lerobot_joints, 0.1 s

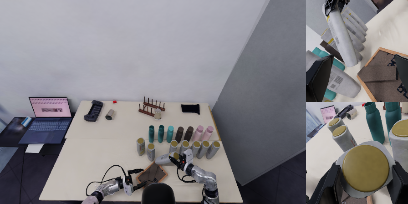R joints -30 -37 -21 -31 103 72 -25, 302 -100 197, 71 64 -29, 53 -76 -38, 43. L joints -27 76 -56 2 -8 -61 -1, 217 74 123, 25 -97 -2, -69 -16 -71, 76. Camera -43 44 1009, 69 -4 -72, -4 -100 2
{"right_j1.pos": -29.7, "right_j2.pos": -37.2, "right_j3.pos": -21.2, "right_j4.pos": -31.2, "right_j5.pos": 103.3, "right_j6.pos": 71.9, "right_j7.pos": -25.4, "right_grip.pos": 52, "left_j1.pos": -27.4, "left_j2.pos": 76.3, "left_j3.pos": -55.9, "left_j4.pos": 2.1, "left_j5.pos": -8.1, "left_j6.pos": -61.4, "left_j7.pos": -1.4, "left_grip.pos": 91}

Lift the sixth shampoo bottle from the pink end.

{"right_j1.pos": -25.3, "right_j2.pos": -32.3, "right_j3.pos": -23.0, "right_j4.pos": -27.6, "right_j5.pos": 107.8, "right_j6.pos": 69.1, "right_j7.pos": -24.0, "right_grip.pos": 18, "left_j1.pos": -27.4, "left_j2.pos": 76.4, "left_j3.pos": -55.9, "left_j4.pos": 2.1, "left_j5.pos": -8.1, "left_j6.pos": -61.4, "left_j7.pos": -1.4, "left_grip.pos": 92}
